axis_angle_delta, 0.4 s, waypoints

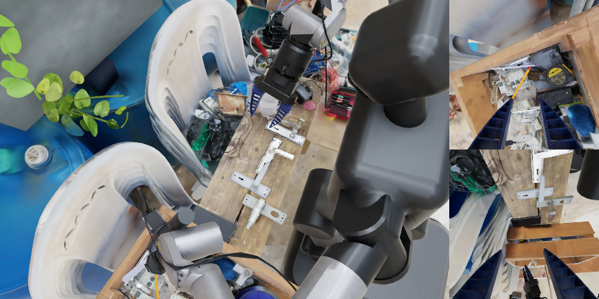R 278 -93 272, 15 57 -80, -96 26 0, 61. L 394 365 227, 31 9 -95, -49 -84 -24, 38. Camera 196 433 1295, 14 -36 -92, -94 -35 0

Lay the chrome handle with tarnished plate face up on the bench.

right position: 0.5 1.1 0.8; rotation: 0.89 -0.46 -0.07 1.4; gripper: 6.2
left position: -0.4 -0.2 2.4; rotation: 0.11 -0.96 -0.26 0.4; gripper: 0.0
